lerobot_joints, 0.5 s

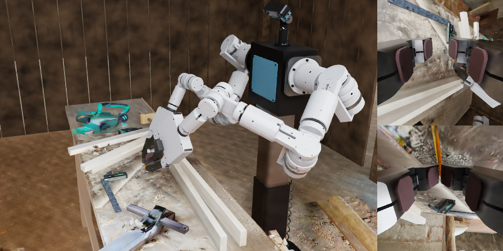R joints 128 -115 -97 -89 163 -100 -7, 595 -169 12, 48 13 -87, -26 97 0, 14. L joints -141 -59 137 -96 -75 66 -55, 665 143 173, 28 -68 -68, 2 -71 71, 41. Camera 1034 1613 878, -32 -88 -34, -94 34 0
{"right_j1.pos": 128.3, "right_j2.pos": -115.2, "right_j3.pos": -97.2, "right_j4.pos": -89.0, "right_j5.pos": 163.1, "right_j6.pos": -100.3, "right_j7.pos": -6.9, "right_grip.pos": 14, "left_j1.pos": -141.1, "left_j2.pos": -58.5, "left_j3.pos": 137.2, "left_j4.pos": -96.2, "left_j5.pos": -74.8, "left_j6.pos": 65.7, "left_j7.pos": -55.2, "left_grip.pos": 40}

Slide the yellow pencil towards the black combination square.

{"right_j1.pos": 127.2, "right_j2.pos": -115.4, "right_j3.pos": -103.3, "right_j4.pos": -86.4, "right_j5.pos": 161.7, "right_j6.pos": -96.4, "right_j7.pos": 2.8, "right_grip.pos": 14, "left_j1.pos": -141.1, "left_j2.pos": -58.5, "left_j3.pos": 137.2, "left_j4.pos": -96.2, "left_j5.pos": -74.8, "left_j6.pos": 65.7, "left_j7.pos": -55.2, "left_grip.pos": 40}
